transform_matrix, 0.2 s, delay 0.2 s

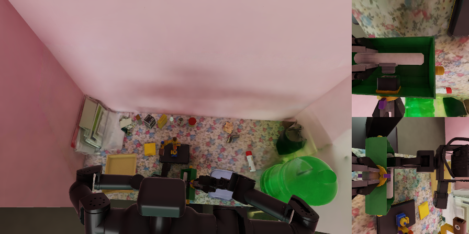R 192 -157 169, 3 67 -74, 100 -5 0, 16. L 158 -86 111, -5 -76 -65, -4 -65 76, 22. Camera 65 -43 1399, 40 2 -92, 6 -100 1
right matrix: 0.042 0.999 0.034 0.192 0.741 -0.054 0.669 -0.157 0.670 -0.002 -0.742 0.169; gripper: 0.016
left matrix: 0.998 -0.036 -0.054 0.158 -0.065 -0.650 -0.757 -0.086 -0.008 0.759 -0.651 0.111; gripper: 0.022

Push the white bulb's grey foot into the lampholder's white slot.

right matrix: 0.040 0.999 0.036 0.192 0.741 -0.053 0.669 -0.158 0.670 0.000 -0.742 0.169; gripper: 0.000
left matrix: 0.998 -0.034 -0.056 0.157 -0.065 -0.650 -0.758 -0.091 -0.011 0.760 -0.650 0.109; gripper: 0.000
